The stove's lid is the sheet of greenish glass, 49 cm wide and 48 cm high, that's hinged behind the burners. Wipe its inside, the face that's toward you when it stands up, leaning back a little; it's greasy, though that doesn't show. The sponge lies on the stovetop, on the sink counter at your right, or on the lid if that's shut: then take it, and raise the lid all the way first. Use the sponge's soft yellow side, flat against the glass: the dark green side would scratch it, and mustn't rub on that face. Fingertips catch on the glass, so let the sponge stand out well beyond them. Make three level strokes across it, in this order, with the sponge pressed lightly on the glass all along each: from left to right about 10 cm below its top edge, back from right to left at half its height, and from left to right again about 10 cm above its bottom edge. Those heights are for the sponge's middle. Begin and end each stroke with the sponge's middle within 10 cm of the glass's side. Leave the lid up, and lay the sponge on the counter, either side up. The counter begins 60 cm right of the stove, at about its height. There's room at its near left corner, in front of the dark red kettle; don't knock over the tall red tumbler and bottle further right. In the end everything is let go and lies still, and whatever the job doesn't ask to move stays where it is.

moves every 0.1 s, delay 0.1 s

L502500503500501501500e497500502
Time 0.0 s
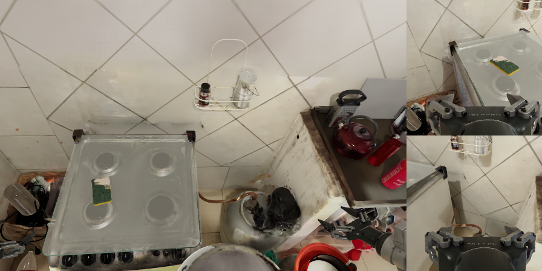C551 R624699337465560572590500544102e630661196 L390700319522562576596501471102e407664179

L507500511501505502500e490501507
L515499522503512505500e480502516
L523500532504518508500e471502524
L531500538505522510500e464500533
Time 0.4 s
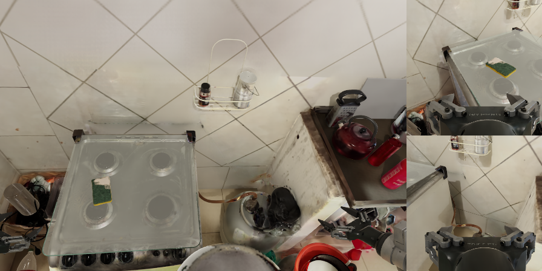C551 R624699337465560572590500544102e630661196 L394699325528561574592507460102e401664184

L540500542506527512500e460498541
L546502542506531515500e458495549
L552505540506534517500e458490557
L555507535506537519500e460485564
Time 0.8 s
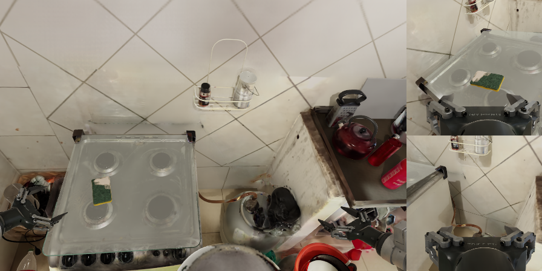C551 R624699337465560572590500544102e630661196 L412700341544561565565528429102e386662203

L555511528505540522500e464479569
L550515521504541524500e471473573
L543518514504541526500e478467573
L531520509503541528500e487462571
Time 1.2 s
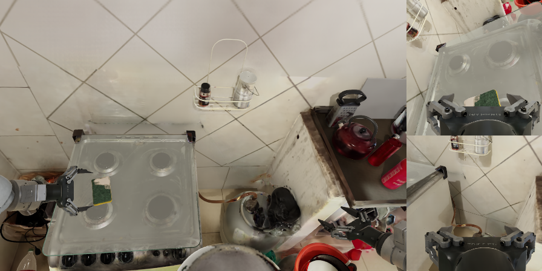C551 R624699337465560572590500544102e630661196 L434704351554573542504547412102e374653231

L520521505501540529500e494459570
L507518506500538529500e502456566
L493514505500535530500e509454558
L485509507499531529500e514457550
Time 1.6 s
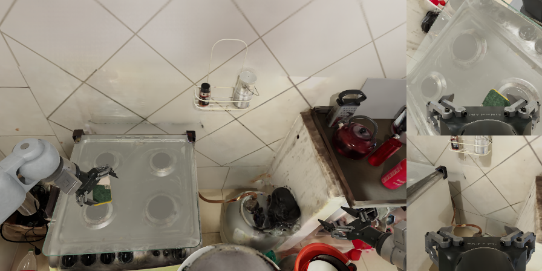C551 R624699337465560572590500544102e630661196 L442712353536592518438537431102e373636259

L481504508499527527500e517460543
L479500510499523524500e518465535
L479497509499518520500e516472527
L483496508499513515500e513479518
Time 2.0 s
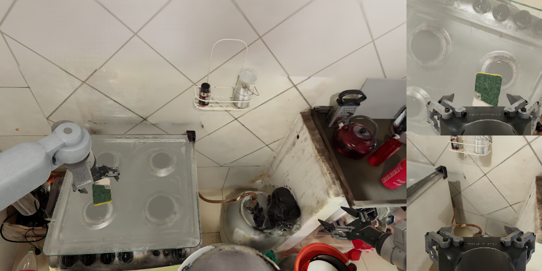C551 R624699337465560572590500544102e630661196 L435714357505599510408508462102e380621275

L489496505499507509500e508488511
L495498502499502503500e503495504
L497499501
hold
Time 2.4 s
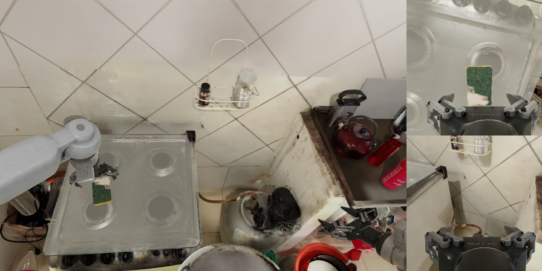C551 R624699337465560572590500544102e630661196 L431712359495599509405498470102e383616280

hold
hold
L500506501
L500512501
L499511500
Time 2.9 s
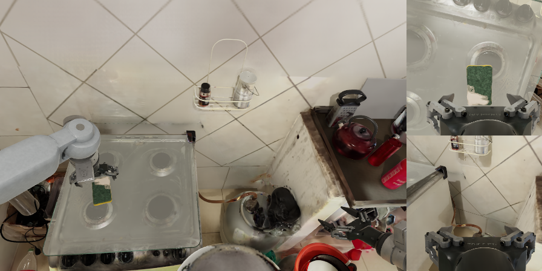C551 R624699337465560572590500544102e630661196 L431714359495599510405498470102e383616280

L499510500500500500492
L499513502501500500492e504495504
L499516501500500500493e504495505
L498513500
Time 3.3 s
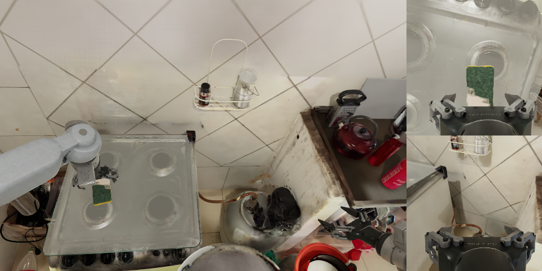C551 R624699337465560572590500544102e630661196 L431719359496599510405499470095e384617281

L499513501500500501494
L499515502500499500494
L500516501
L498514501
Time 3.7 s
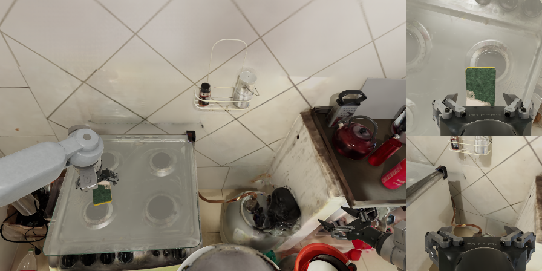C551 R624699337465560572590500544102e630661196 L431724360495599510405499470089e385617283

L499508501500500501460
L499503501500500501460
L500501500500500500460
L499501500500500500460
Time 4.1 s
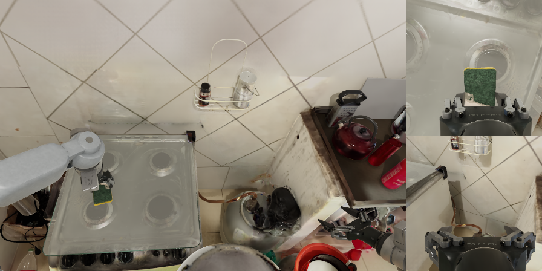C551 R624699337465560572590500544102e630661196 L431727360495599510405498470056e385618284

L499501500500500500460
L499501500500500500460
L500500500500500500460
L496492503
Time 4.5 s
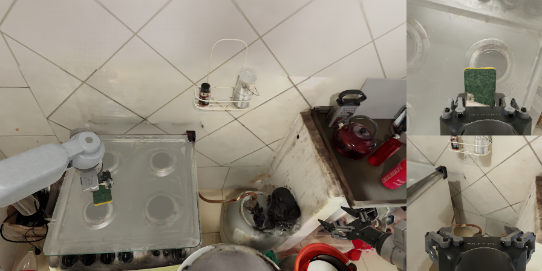C551 R624699337465560572590500544102e630661196 L431727360495599510405498470052e385618284

L493484505
L488472511
L486465513
L484461516
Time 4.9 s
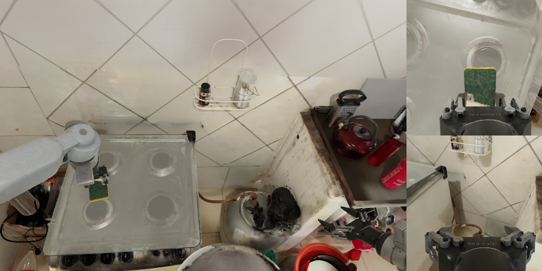C551 R624699337465560572590500544102e630661196 L427720362495599509404498470052e385616282

L485461515
L491476510e505487498
L497490506e504491500
hold
